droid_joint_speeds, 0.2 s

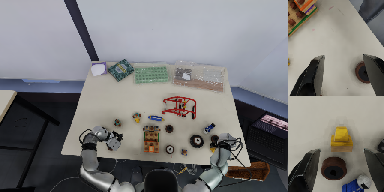R joints -79 -64 97 65 -111 -69 -50, 252 -374 49, -1 1 -100, 19 98 1, 58. L joints -103 83 -122 27 -45 -57 -76, 243 219 119, -11 -47 -88, -80 57 -20, 50. Camera 71 60 1021, 48 2 -88, 4 -100 0

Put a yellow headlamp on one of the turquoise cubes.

[0.09, 0.15, 0.18, 0.23, 0.15, 0.14, -0.05, 0.28, 0.00, 0.00, 0.00, 0.00, 0.00, 0.00, 0.00, 0.38]
